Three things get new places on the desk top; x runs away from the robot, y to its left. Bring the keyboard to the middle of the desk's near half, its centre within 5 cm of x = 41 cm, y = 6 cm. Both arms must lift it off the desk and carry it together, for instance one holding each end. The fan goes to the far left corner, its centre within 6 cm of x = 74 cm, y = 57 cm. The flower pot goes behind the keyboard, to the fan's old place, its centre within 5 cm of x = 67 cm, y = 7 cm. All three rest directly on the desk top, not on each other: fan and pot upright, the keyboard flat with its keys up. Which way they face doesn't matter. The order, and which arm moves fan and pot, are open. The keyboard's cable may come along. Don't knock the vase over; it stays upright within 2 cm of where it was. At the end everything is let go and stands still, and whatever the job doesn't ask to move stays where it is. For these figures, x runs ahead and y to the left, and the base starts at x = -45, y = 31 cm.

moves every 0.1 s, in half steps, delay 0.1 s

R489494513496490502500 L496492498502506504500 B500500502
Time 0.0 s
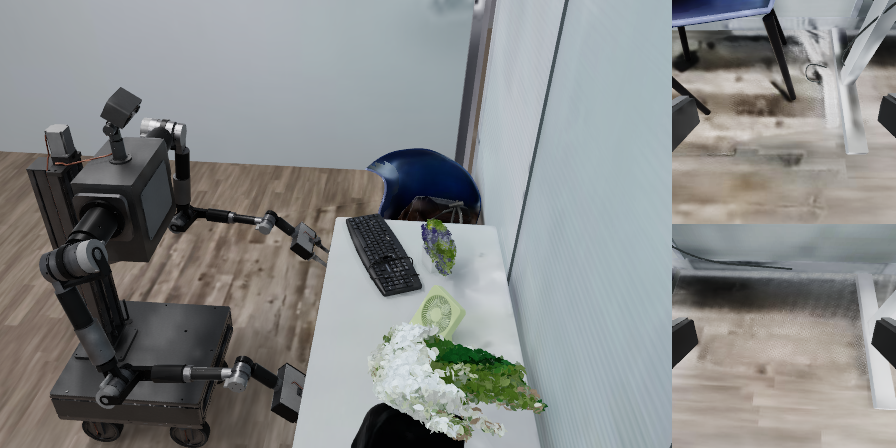C535 R493880543574567496494501400082e349843546 L493890747574567494492500400082e349846766 E500534

R475488518492480505500 L492488495505514508500
R462480529487468507500 L488476495509524509500
R453476538483460509500 L483468493513530511500
R447472546481454512500 L481462493513532513500
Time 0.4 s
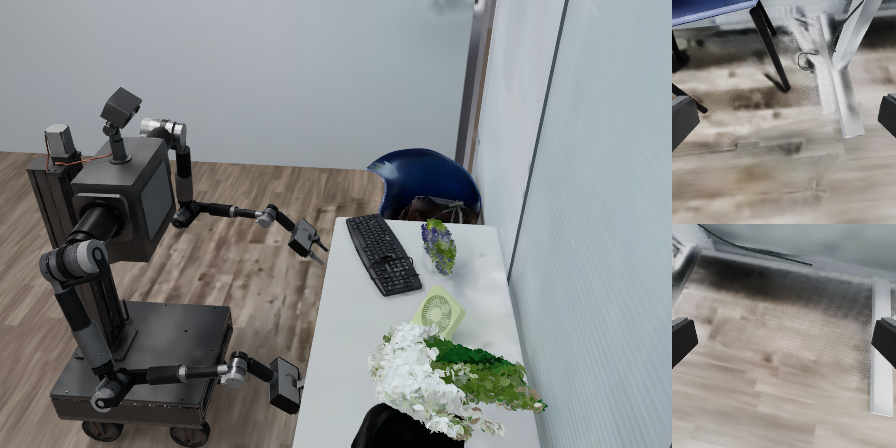C535 R487877552571570506513495401082e347843541 L490887746569571488479503402082e353844776 E500534

R444470553481450512500 L477460494513534515500
R448464554481450510500 L475456494515536515500
R450466556479450512500 L475456494515536515500
R459464561479450512500 L473454494515536515500
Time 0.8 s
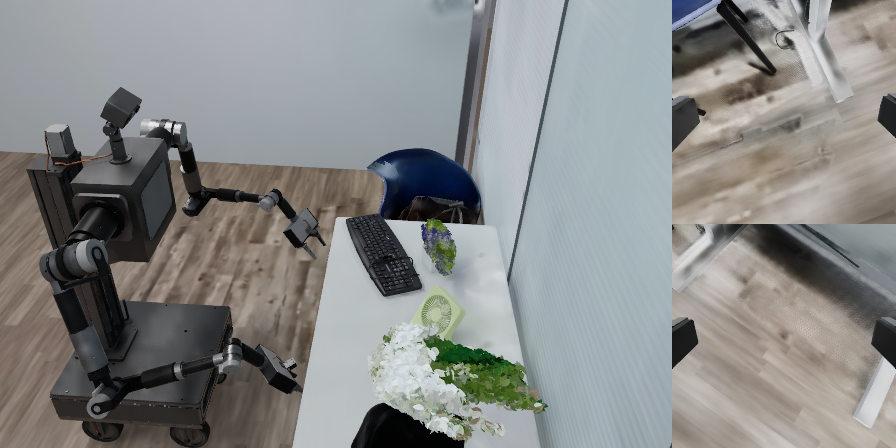C535 R475871566559578521550485415082e348840531 L485878745556580479455509411082e362837792 E500534

R467460565481450510500 L471454494515536515500
R477456570481450510500 L469452494513536515500
R484456575481450512500 L469450494513536515500
R494454583481450512500 L467448495515536515500
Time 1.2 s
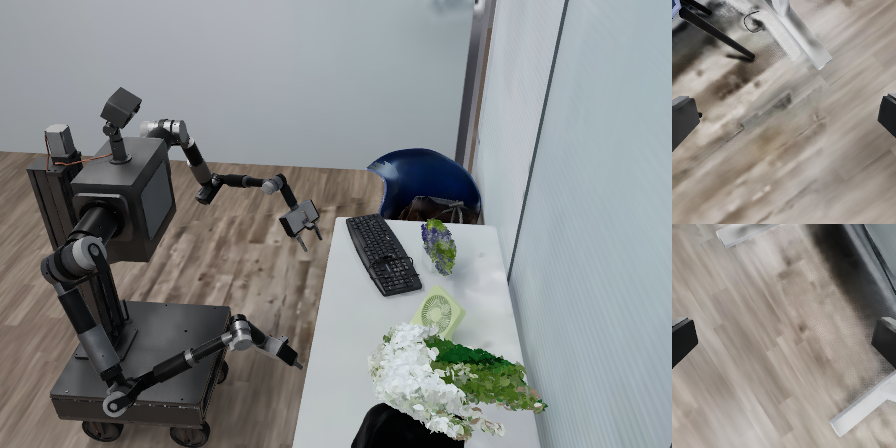C535 R467864581541586529580480444082e361836529 L479868743540588474431510428082e374828804 E500534

R503452588481450510500 L463448495515534515500
R511450589483452509500 L461446495513534513500
R515452589485454509500 L459444493513536513500
R517452587485456509500 L459446493515534515500
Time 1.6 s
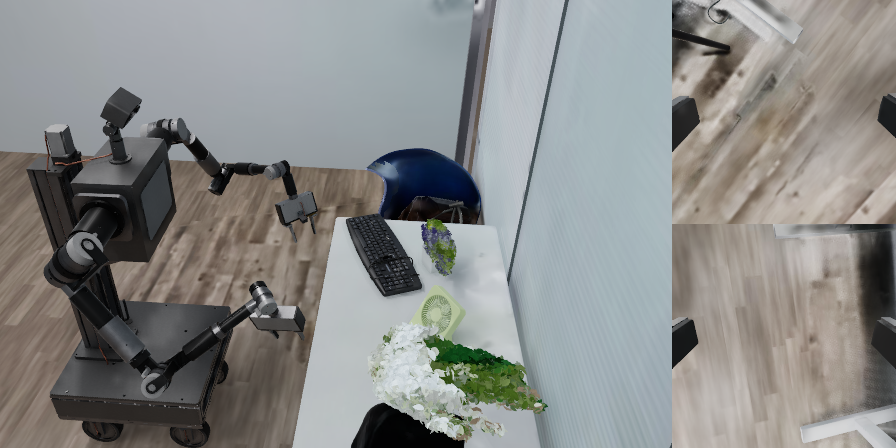C535 R466855601523593529597483480082e383827537 L470857741523594475414508449082e386819809 E500534

R517454585485458509500 L461446493513532513500
R516456581485460507500 L465452495511528511500
R516458577487462507500 L470460496511524511500
R513468557491472507500 L476468496509518507500
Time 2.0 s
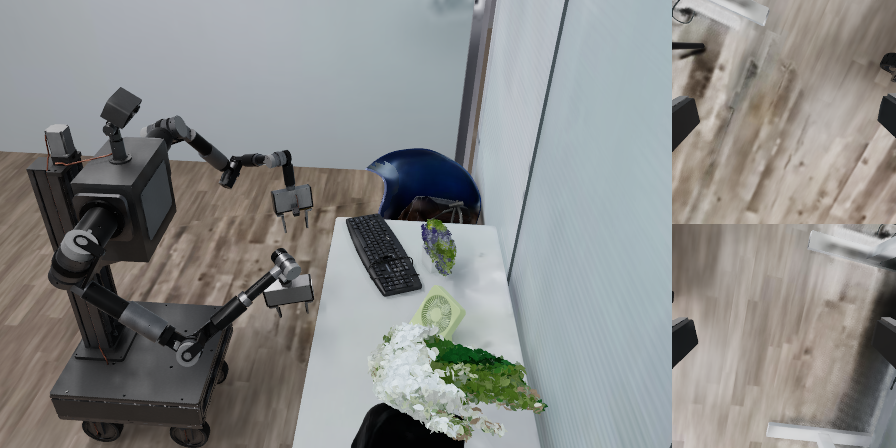C535 R468846619508597523598489514082e401815551 L462847740509598480405503470082e396812810 E500534

R509476539492480505500 L482476497506514506500
R505488518494490502500e511486535 L488490501502508504500
R504494500e499502518 L496498502
L496502502
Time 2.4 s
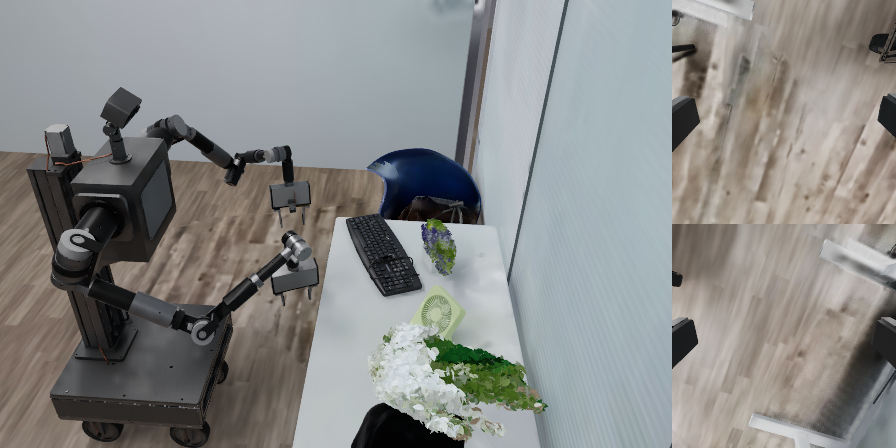C535 R470842627502598518596493527082e408808561 L459842739505598482402501478082e401808809 E500534

R504500494
R504500494
R502500494
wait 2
R502486498e500488498 L500486500e502484500
R502472500e500474498 L500472500e502472498
R502466500e496464498 L502466502e498464496
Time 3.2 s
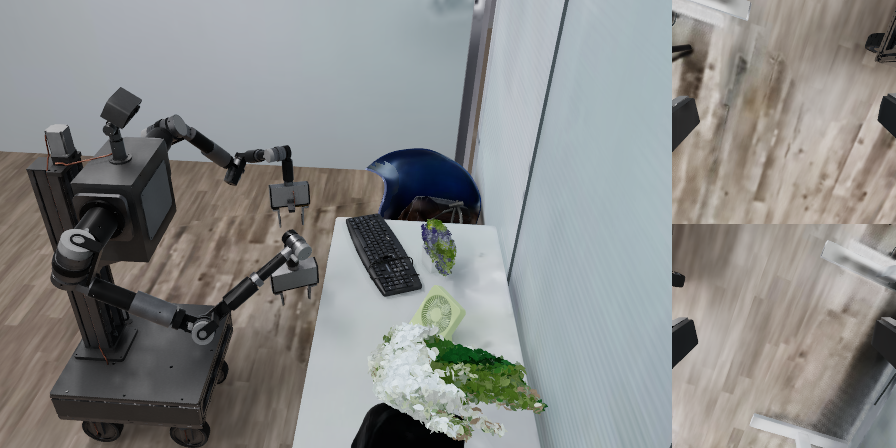C535 R469841627502598518596493527082e408807562 L459841739504598482402500479082e401807810 E500534

R498464500e494460498 L500462500e498458496
R500466500e492460501 L502466500e494458494
R500462500e492456501 L500464500e494456494
R500464500e494460498 L500462500e496458496
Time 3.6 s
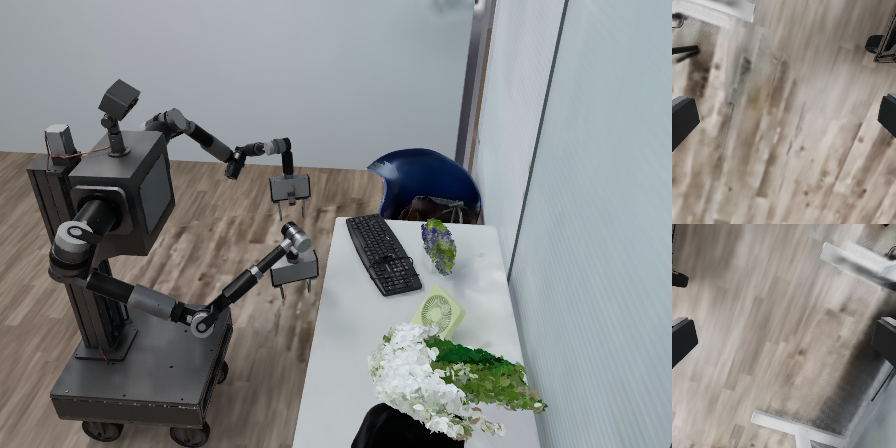C535 R469834627502598518596493527082e409800562 L459834739505598483402501479082e402800810 E500534

R500464498e496462498 L500462500e498462498
R500466500e494462498 L500466500e494462496
R500464500e494458500 L500464500e494458496
R500464500e496462500 L500464500e498460498
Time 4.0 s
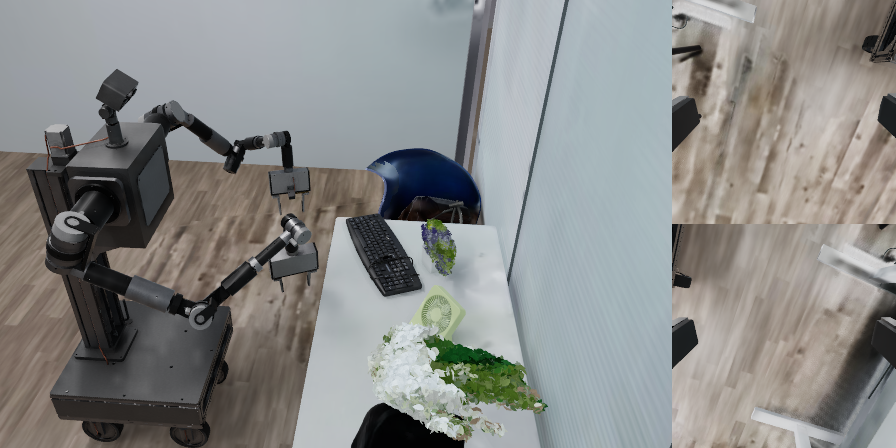C535 R469826627502598518596493527082e409793562 L459827739505598483402501479082e401793810 E500534

R500464500e498464498 L498464500e500462498
R500466500e494462498 L498466500e496464496
R500462498e494460498 L500462500e496460496
R500462498e496462498 L500464500e500460498
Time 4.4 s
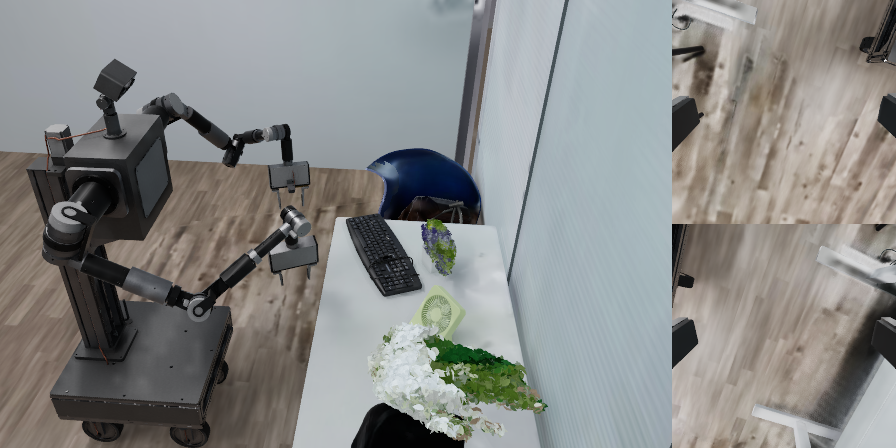C535 R469820627502598518596493527082e409786562 L459820739504598483402501478082e401786810 E500534

R500466500e494462498 L502466502e496460496
R500464500e494460500 L500462500e496458496
R500464500e496462500 L500462500e498460496
R500466500e494460498 L500468502e494462496
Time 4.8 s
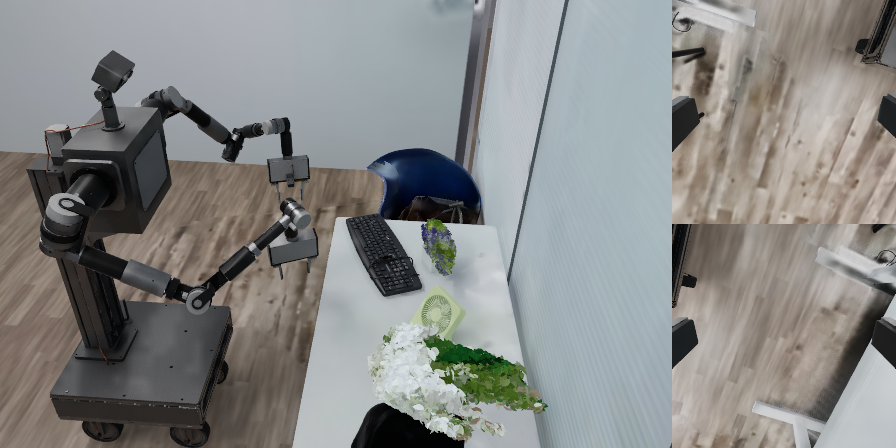C535 R470813627502598518596493527082e409779562 L459813739504598482402500479082e401779810 E500534

R498462500e492458499 L500464500e494458496
R500464500e494462498 L498464500e498460496
R500464500e498464498 L498462500e500462498
R500466500e494462498 L502464500e498462496
